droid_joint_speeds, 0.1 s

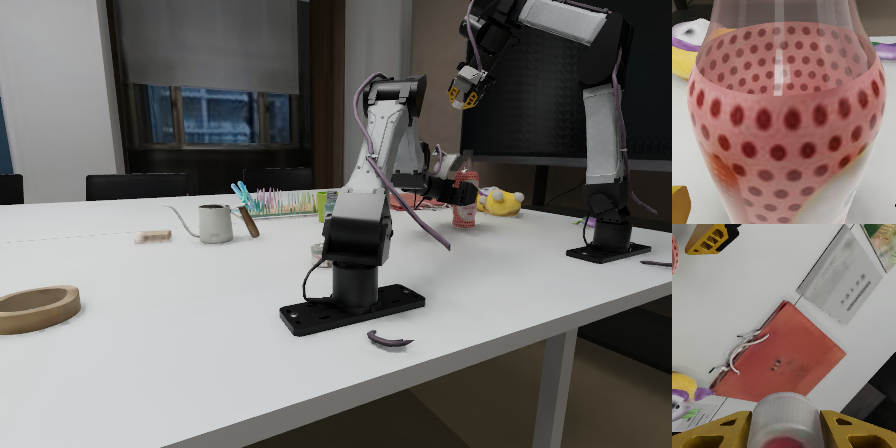R joints 14 98 127 -85 0 -115, 369 -219 342, 53 13 -84, 63 60 49, 28. L joints -47 135 85 32 40 11, 331 -206 97, 2 -97 -22, -100 -2 -1, 90. Camera -404 538 219, 88 -43 -21, -44 -90 0

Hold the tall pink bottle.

[0.00, 0.00, 0.00, 0.00, 0.00, 0.00, 0.82, -0.04, 0.06, 0.09, -0.01, -0.04, -0.01, 0.04]
